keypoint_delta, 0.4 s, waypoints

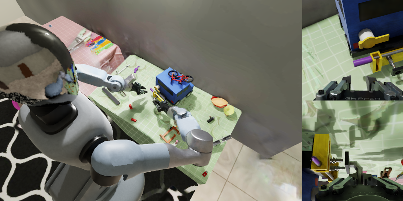R 22 1058 680, -58 45 69, -77 -1 -64, 11. L -33 1049 770, 59 73 35, 40 11 -91, 27. Camera 1122, 0 84 55, 100 0 0

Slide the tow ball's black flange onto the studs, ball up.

R503500503491500494508501508 L501500500497500504501501496
